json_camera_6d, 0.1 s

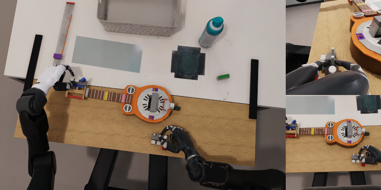R 69 163 994, -86 1 51, 18 -93 31, 6, tips -16 99 166, -15 134 175, -33 104 137, -39 104 115, -53 104 115. L -273 -63 972, 71 20 67, 10 -98 18, 19, tips 42 111 147, 41 159 145, 50 116 106, 63 116 91, 86 113 82. Camera 1038, 0 -20 -98
{"right": {"position": [0.069, 0.163, 0.994], "rotation": [-0.482, -0.358, -0.800, 0.175, -0.934, 0.312], "gripper": 0.006, "thumb": [-0.016, 0.099, 0.166], "index": [-0.015, 0.134, 0.175], "middle": [-0.033, 0.104, 0.137], "ring": [-0.039, 0.104, 0.115], "little": [-0.053, 0.104, 0.115]}, "left": {"position": [-0.273, -0.063, 0.972], "rotation": [-0.694, 0.065, 0.717, 0.097, -0.978, 0.183], "gripper": 0.019, "thumb": [0.042, 0.111, 0.147], "index": [0.041, 0.159, 0.145], "middle": [0.050, 0.116, 0.106], "ring": [0.063, 0.116, 0.091], "little": [0.086, 0.113, 0.082]}}

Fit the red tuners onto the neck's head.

{"right": {"position": [0.068, 0.160, 0.980], "rotation": [-0.480, -0.353, -0.803, 0.174, -0.935, 0.308], "gripper": 0.000, "thumb": [-0.016, 0.099, 0.166], "index": [-0.015, 0.134, 0.175], "middle": [-0.033, 0.104, 0.137], "ring": [-0.039, 0.104, 0.115], "little": [-0.053, 0.104, 0.115]}, "left": {"position": [-0.273, -0.063, 0.972], "rotation": [-0.695, 0.064, 0.716, 0.097, -0.978, 0.182], "gripper": 0.023, "thumb": [0.042, 0.111, 0.146], "index": [0.041, 0.158, 0.145], "middle": [0.050, 0.116, 0.106], "ring": [0.063, 0.116, 0.091], "little": [0.086, 0.113, 0.082]}}
